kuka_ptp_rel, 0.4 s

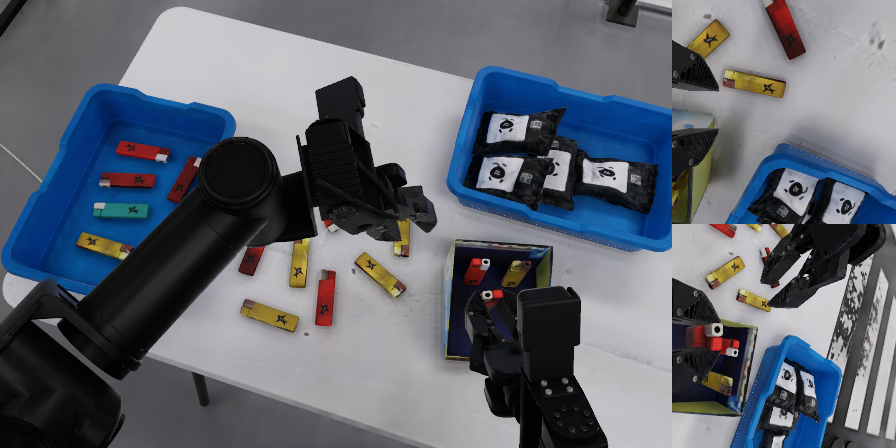R joints 9 -2 28 -135 10 69 1, 419 -11 149, 73 30 -62, 42 -91 5, 23. L joints -31 27 -29 -85 122 38 68, 511 108 99, 29 -33 -90, 39 -82 42, 36. Camera 126 82 874, 42 14 -90, 31 -95 0

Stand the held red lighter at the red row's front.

R: PTP_REL {A1 -8.49, A2 0.06, A3 -3.01, A4 13.78, A5 -28.32, A6 -2.53, A7 -26.42}
R: GRIP(12.3)
L: PTP_REL {A1 -9.57, A2 -6.95, A3 -13.84, A4 11.85, A5 -21.51, A6 -0.54, A7 0.26}
L: GRIP(37.4)
